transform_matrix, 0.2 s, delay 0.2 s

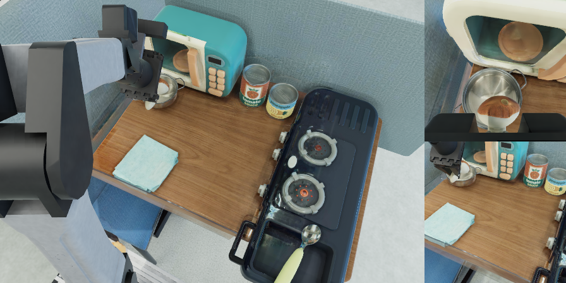R 384 161 56, 57 10 -82, 19 -98 1, 13. Camera 37 -150 607, 47 21 -86, 41 -91 0
matrix: 0.800 0.190 0.569 0.384 0.162 -0.982 0.099 0.161 0.577 0.013 -0.816 0.056; gripper: 0.013

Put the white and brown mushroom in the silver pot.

matrix: 0.794 0.055 0.606 0.405 0.046 -0.998 0.030 0.175 0.606 0.005 -0.795 0.065; gripper: 0.006
